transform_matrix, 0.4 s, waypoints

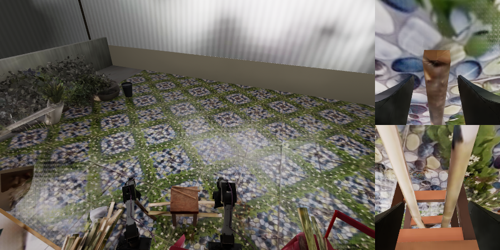R 369 -263 213, -3 5 -100, -100 -6 2, 86. L 464 473 21, 2 6 -100, 78 -63 -2, 58. Camera -566 -86 1649, 82 5 -57, 6 -100 0
right matrix: 0.060 -0.998 -0.027 0.369 -0.997 -0.061 0.047 -0.263 -0.049 0.024 -0.999 0.213; gripper: 0.086
left matrix: 0.630 0.776 0.024 0.464 0.774 -0.630 0.062 0.473 0.063 -0.021 -0.998 0.021; gripper: 0.058

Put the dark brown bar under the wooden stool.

right matrix: 0.061 -0.998 -0.027 0.369 -0.997 -0.062 0.047 -0.263 -0.049 0.024 -0.999 0.213; gripper: 0.087
left matrix: 0.621 0.784 0.018 0.462 0.782 -0.621 0.052 0.474 0.052 -0.018 -0.998 0.006; gripper: 0.059
